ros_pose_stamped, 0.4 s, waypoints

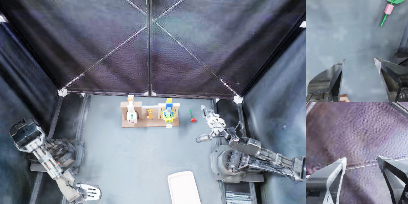R 211 -288 298, 83 47 -30, -4 60 80, 51. L -172 270 115, 16 -3 -99, 8 100 -2, 50. Camera -240 -37 1267, 44 1 -90, 4 -100 1
right_pose: {position: {x: 0.2113, y: -0.2880, z: 0.2979}, orientation: {x: 0.195, y: 0.782, z: 0.405, w: 0.432}}
right_gripper: {position: 0.0512}
left_pose: {position: {x: -0.1722, y: 0.2699, z: 0.1154}, orientation: {x: 0.040, y: 0.996, z: -0.011, w: 0.080}}
left_gripper: {position: 0.0505}

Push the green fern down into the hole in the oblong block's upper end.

right_pose: {position: {x: 0.2112, y: -0.2888, z: 0.2984}, orientation: {x: 0.195, y: 0.782, z: 0.406, w: 0.431}}
right_gripper: {position: 0.0513}
left_pose: {position: {x: -0.2398, y: 0.3503, z: 0.0802}, orientation: {x: 0.180, y: 0.969, z: -0.028, w: 0.168}}
left_gripper: {position: 0.0515}
